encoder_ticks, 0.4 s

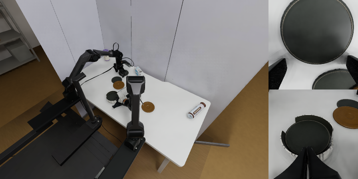R joints 35 118 -25 -41 -61 -4, 184 11 48, 13 86 -49, 99 -15 0, 0. L joints -11 137 -109 2 65 1, 467 216 16, -2 1 -100, -23 -97 -1, 99. Camera -265 -489 890, 54 39 -74, 59 -81 0
2450,3385,1765,1586,1359,2006,0,1923,3605,802,2074,2783,2055,99

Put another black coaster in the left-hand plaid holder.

2450,3385,1765,1586,1359,2006,0,1923,3632,754,2073,2792,2055,100
